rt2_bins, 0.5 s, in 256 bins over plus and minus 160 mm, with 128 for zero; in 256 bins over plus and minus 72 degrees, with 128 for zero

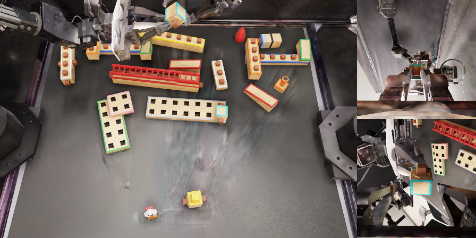R 181 7 297, -26 74 -62, 0 -64 -77, 64. L 185 34 262, 0 -98 21, 100 0 -1, 12. Camera -254 2 729, 41 0 -91, 1 -100 0

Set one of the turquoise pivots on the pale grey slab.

0 128 128 128 128 128 128 17 128 128 128 128 128 128 255
